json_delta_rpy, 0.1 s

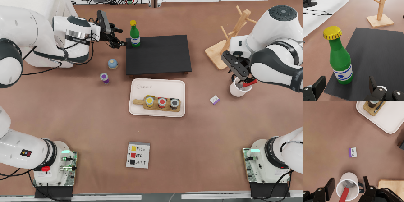R 307 -335 262, 0 0 -100, 83 56 0, 58. L 595 181 171, 27 -74 -61, -95 -31 -3, 80. Camera -96 26 1037, 35 1 -94, -1 -100 -2

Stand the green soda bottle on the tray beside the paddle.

{"left": {"position": {"x": 2.3, "y": 0.6, "z": -1.1}, "rotation": {"roll": -0.3, "pitch": 0.2, "yaw": 0.9}}}
